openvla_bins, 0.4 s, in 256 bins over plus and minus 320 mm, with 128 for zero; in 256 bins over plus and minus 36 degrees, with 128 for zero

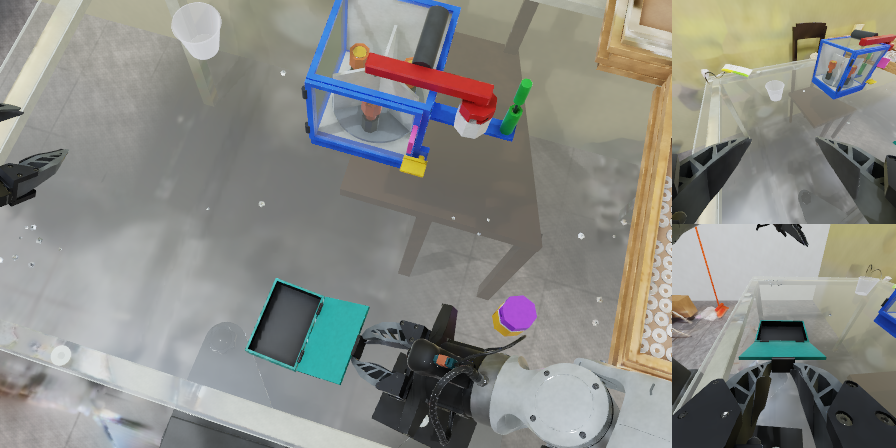R 37 153 777, -78 -14 61, 38 -87 30, 26. L -355 -105 760, 53 -39 75, 75 62 -21, 79. Camera 834, 0 -34 -94

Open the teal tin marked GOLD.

129 130 133 132 117 132 130 128 128 128 128 128 128 255
